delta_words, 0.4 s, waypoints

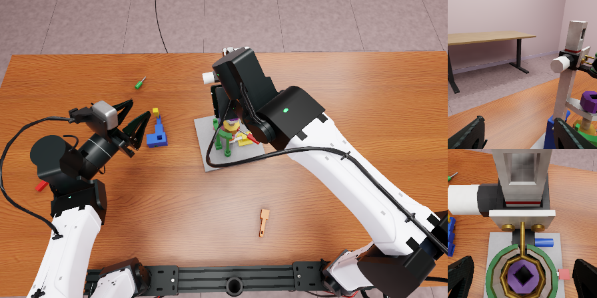R 27 496 339, -17 70 70, 98 1 22, 69. L -186 498 291, 58 2 82, 82 -2 -58, 50. Camera 795, 1 93 38, 100 -1 0

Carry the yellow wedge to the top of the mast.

R right 6 up 21 near 37 ccw 3 open 1 L left 14 down 120 away 77 tipnear 10 ccw 25 close 1
